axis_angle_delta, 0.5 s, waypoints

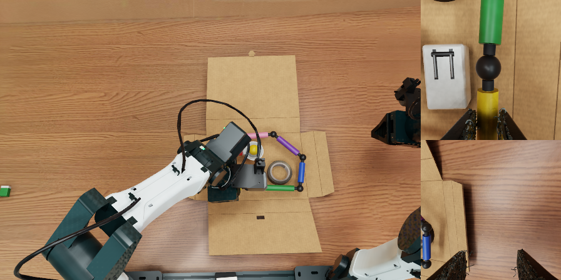R 309 -357 144, 23 31 -92, -1 -95 -32, 33. L 220 -17 55, 0 -32 -95, -100 1 0, 13. Camera 20 33 895, 36 0 -93, -3 -100 -1

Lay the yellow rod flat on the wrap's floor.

right position: 0.0 0.0 0.0; gripper: 3.4
left position: -0.5 -0.3 -2.5; rotation: 0.53 0.83 0.16 1.3; gripper: 0.0
